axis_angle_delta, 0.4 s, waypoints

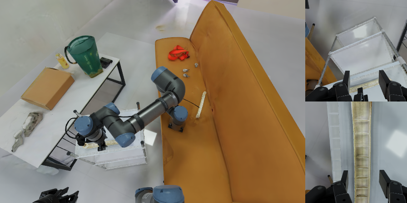R 392 51 356, 0 -4 -100, 48 -88 3, 48. L 360 314 505, 3 -34 -94, 100 7 0, 45. Camera 36 181 1231, 18 -49 -85, -94 -34 0

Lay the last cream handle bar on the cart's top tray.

right position: 8.0 -11.0 1.5; rotation: 0.10 0.02 -0.99 9.8
left position: 0.0 0.0 0.0; rotation: 0.34 0.28 0.90 0.1; gripper: 4.4
